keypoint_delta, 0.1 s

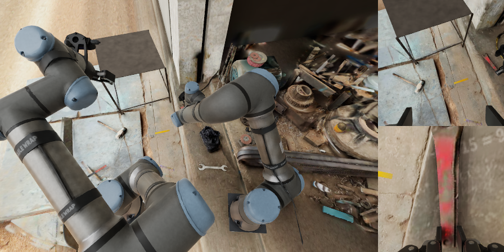R 25 1094 689, -1 100 0, 89 1 45, 22. L -324 558 512, 3 89 46, 100 -1 -6, 87. Camera 1073, 1 87 50, 100 -2 0

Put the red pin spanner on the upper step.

R499509499481500490521500510
